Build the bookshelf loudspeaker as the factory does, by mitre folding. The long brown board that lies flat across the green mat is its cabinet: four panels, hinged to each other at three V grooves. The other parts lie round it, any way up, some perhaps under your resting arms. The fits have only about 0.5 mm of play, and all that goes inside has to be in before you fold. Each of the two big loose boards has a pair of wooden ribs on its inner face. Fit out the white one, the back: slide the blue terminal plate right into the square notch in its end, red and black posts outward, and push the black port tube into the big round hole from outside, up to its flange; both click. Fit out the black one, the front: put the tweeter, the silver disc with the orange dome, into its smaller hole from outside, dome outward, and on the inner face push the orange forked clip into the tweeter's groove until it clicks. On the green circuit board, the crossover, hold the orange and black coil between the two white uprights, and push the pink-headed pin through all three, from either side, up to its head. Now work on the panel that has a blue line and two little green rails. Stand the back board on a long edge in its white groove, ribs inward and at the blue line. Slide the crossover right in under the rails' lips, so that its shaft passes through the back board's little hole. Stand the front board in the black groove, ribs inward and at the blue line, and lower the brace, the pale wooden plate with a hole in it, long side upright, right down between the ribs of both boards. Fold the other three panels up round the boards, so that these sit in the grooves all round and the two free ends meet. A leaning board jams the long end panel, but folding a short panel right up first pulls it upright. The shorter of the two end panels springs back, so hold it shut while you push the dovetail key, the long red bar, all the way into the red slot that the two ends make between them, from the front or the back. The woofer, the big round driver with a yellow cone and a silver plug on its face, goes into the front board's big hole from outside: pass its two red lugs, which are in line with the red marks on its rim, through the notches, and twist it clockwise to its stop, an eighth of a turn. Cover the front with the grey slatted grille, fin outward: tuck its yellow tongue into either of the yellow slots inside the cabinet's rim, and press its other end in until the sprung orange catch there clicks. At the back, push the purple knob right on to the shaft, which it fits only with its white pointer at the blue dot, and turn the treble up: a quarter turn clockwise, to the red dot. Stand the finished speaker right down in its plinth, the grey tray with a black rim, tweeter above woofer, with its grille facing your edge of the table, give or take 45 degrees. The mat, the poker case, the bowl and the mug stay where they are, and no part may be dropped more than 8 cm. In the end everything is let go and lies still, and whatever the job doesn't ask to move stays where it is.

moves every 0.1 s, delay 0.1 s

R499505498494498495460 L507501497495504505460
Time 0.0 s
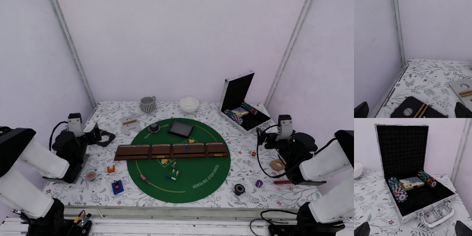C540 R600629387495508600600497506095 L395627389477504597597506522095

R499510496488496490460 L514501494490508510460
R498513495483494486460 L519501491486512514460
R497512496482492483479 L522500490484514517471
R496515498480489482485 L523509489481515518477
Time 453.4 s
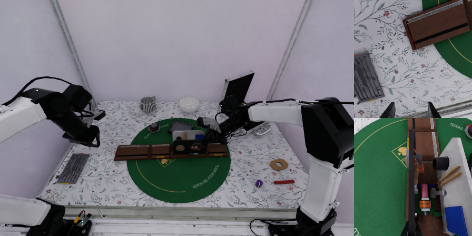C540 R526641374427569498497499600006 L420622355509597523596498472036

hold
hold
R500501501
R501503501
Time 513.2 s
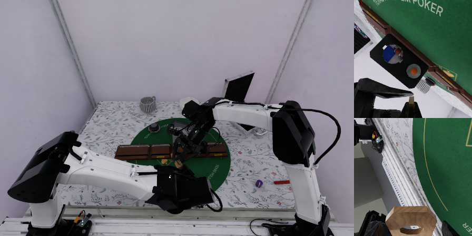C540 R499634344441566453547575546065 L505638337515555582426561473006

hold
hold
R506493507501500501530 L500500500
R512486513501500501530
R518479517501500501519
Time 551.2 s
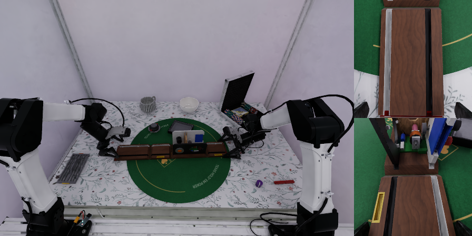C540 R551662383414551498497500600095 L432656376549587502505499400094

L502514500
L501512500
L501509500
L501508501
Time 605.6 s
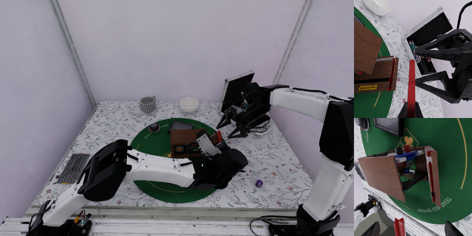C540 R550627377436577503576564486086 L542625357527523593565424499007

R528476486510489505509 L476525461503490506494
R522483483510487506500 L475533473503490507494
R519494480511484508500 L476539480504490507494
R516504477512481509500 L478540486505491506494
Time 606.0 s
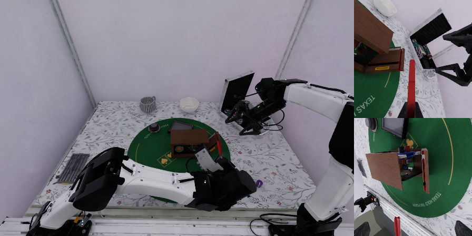C540 R558621375433574506574567499095 L538628345523522595566425501007

R514510477514479510500 L481543488505492506494
R513510480517479511500 L484546489504493507494
R510507484520478512500 L489539492503495506494
R507506487522478513500 L491536495503496507494
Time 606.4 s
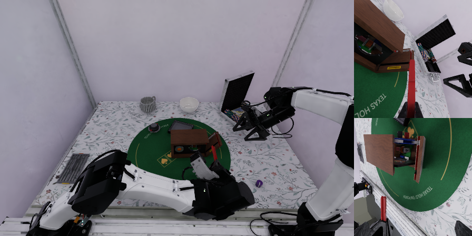C540 R564627368428569503568571518095 L535632342519519596565424503007

R505506490524479513500 L492532499502497508494
R503508492524480513500 L493530499502497508494
R501509495524481513500 L493529500502497508494
R500509498525481514500 L493529500502497508494
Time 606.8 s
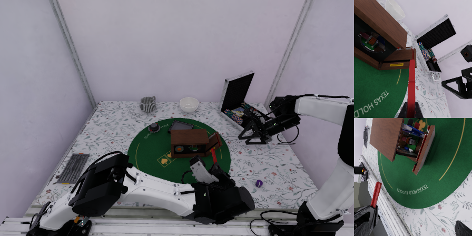C540 R566630366422563502559571539095 L535633341519519596565424502007

R498511501525482514500 L494527500502498508494
R496516502523483514500 L495519499501499507494
R493518503523484514500 L497507499501499504494
R491517505523484514500 L499498500
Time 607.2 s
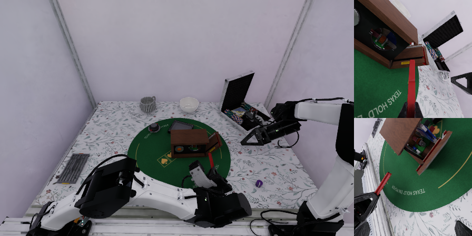C540 R566634365416554501542563565095 L533641342515519597570429503007

R489517508524485515500 L500496500
R487517510524485515500 L502496500
R485517511524486515500 L502496500
R483517512524487515500 L502496500
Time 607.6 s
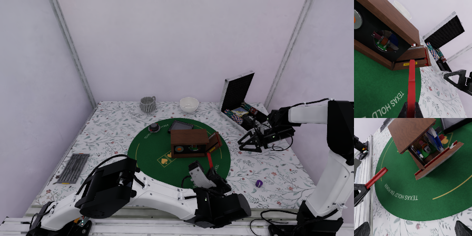C540 R564640368411546500527551582095 L532641342514518597571430503007

R480517514525488515500 L502496500
R476517515526488515500 L503496500
R474518517526488515500 L502496500
R473518519525489515500 L502497500
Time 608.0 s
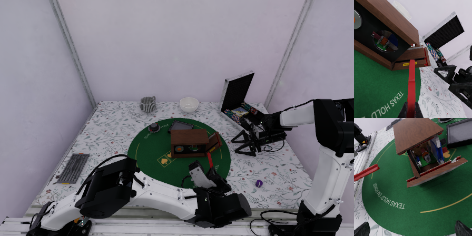C540 R559645372408539500515535593095 L532641342514518597571429503007

R479512514518492513500
R480509515517493512500
R481505516516494511500
R481506516515494511500
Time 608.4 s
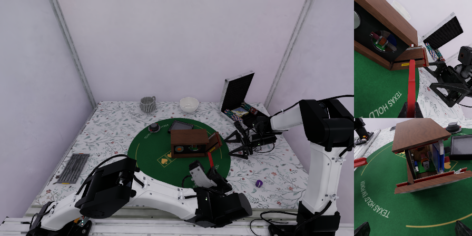C540 R554650376405532499506520598095 L533640342514518597570429503007

R482506514512495510500
R484503514510496509500
R487500513509496508500
R487500511506497507500
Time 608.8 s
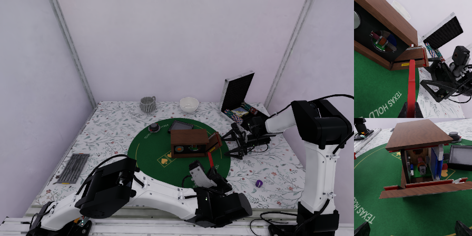C540 R550653379404527499501506600095 L533640342514518597570429503007

R488502509504497507500
R487502509503497507500
R488503508503497507500
R489503506501497506500
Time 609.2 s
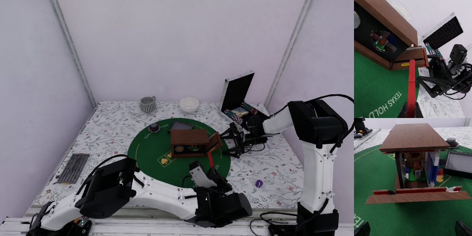C540 R548654382403525500500501600095 L533640342514518597570429503007

R492501504500497505500
R493499502499497505500
R494499502499497504500
R494499501498497504500
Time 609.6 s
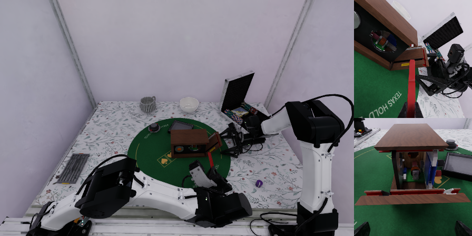C540 R547654383403524500499499600095 L533640342514518597570429503007

R495500500498498504500
R495501498498498504500
R497500497498499503500
R499500498
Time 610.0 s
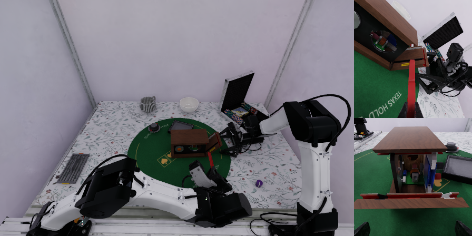C540 R546654383402521498498499600095 L533640342514518597570429503007

hold
hold
R501502499
R501502499
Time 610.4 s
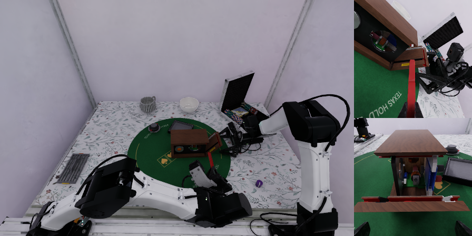C540 R546653383402519497497499600095 L533640342514518597570429503007

R501502499
R501502498
R501502498
R501502499
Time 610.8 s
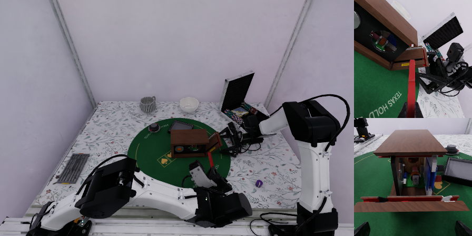C540 R546654383402519497497500600095 L533640342514518597570429503007

hold
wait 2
R496501500
R492502500500500500500
R491502500
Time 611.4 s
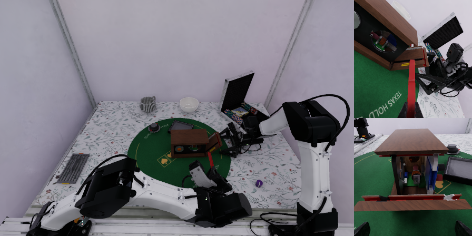C540 R545654383402519497498501600095 L533640342514518597570429503007

R489501501
R489500502
R490501502
R490502502
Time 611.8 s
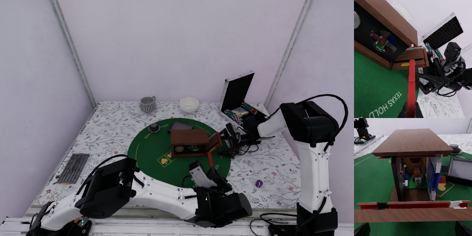C540 R543654382402518497497501600095 L533640342514518597570429503007

R489502502
R492502503
R495502503
R497502504
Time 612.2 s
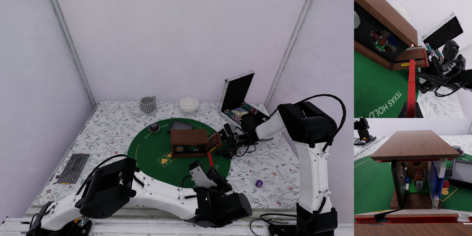C540 R540654382402518496496501600095 L533640342514518597570429503007

R498503503
R499503503
R499503502
R499504502
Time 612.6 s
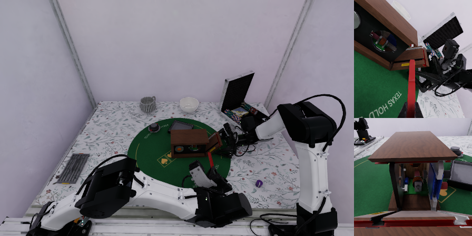C540 R540654382402518497497501600095 L533640342514518597570429503007

R499503501
R499502501
hold
hold
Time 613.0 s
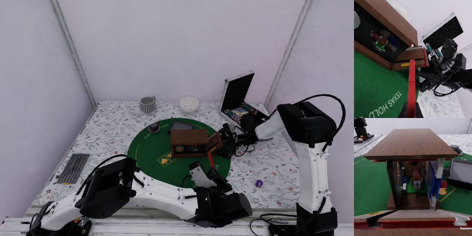C540 R540655383402519497497500600095 L533640342514518597570429503007

hold
hold
R497501500
R494501500
R492502499
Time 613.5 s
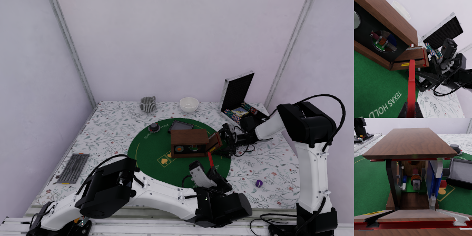C540 R540655383402519497497500600095 L533640342514518597570429503007

R493502499
R493501500
R493501502
R494501502
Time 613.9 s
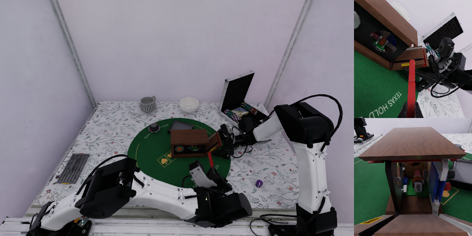C540 R537656382402519497497501600095 L533640342514518597570429503007

R496500501
R498500501
hold
hold
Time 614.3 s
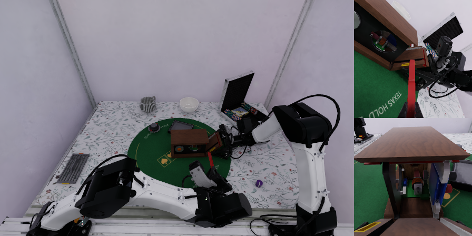C540 R536656382402519497497501600095 L533640342514518597570429503007

hold
R500499500501500501483
R500500500500500501483
R500500500500500501489
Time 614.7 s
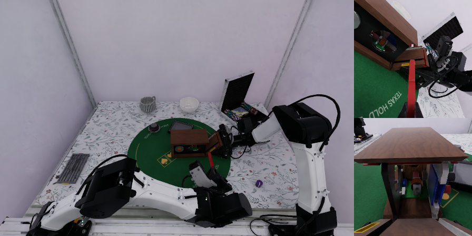C540 R536656383402519497497500600088 L533640342514518597570429503007

R500500500500499500492
R500500500500499500492
R500500500500499500492
hold
hold
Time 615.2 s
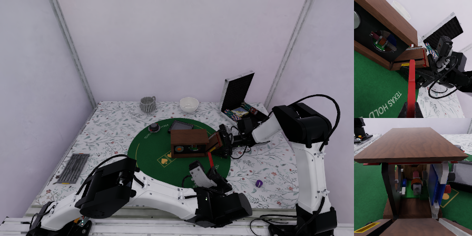C540 R536656383402519498498500600086 L533640342514518597570429503007

hold
hold
hold
L499500504
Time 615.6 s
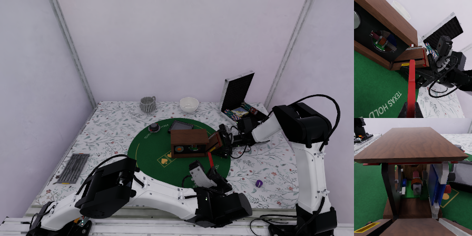C540 R536656383402519497497500600086 L533640342514518597570429503007

L499500507
L499500510
L498500509
L497501512
